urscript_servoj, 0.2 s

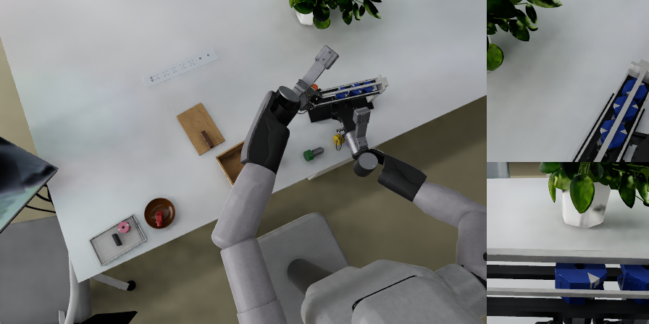R joints 10 43 -44 -84 47 -16 -38, 559 -326 87, 97 -19 -17, -19 -98 1, 25. L joints -81 -6 87 -41 -64 37 -25, 588 -210 217, 28 -65 -71, -92 -40 0, 23. Camera 283 172 1120, 20 -9 -98, -41 -91 0
servoj([0.1822, 0.7557, -0.7601, -1.4674, 0.8205, -0.2740, -0.6630]) # right
rq_move(165) # right
servoj([-1.4145, -0.1096, 1.5239, -0.7193, -1.1239, 0.6531, -0.4418]) # left
rq_move(171) # left

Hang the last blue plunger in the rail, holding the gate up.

servoj([0.1811, 0.7568, -0.7607, -1.4614, 0.8182, -0.2864, -0.6513]) # right
rq_move(118) # right
servoj([-1.4137, -0.1074, 1.5244, -0.7168, -1.1230, 0.6500, -0.4433]) # left
rq_move(224) # left
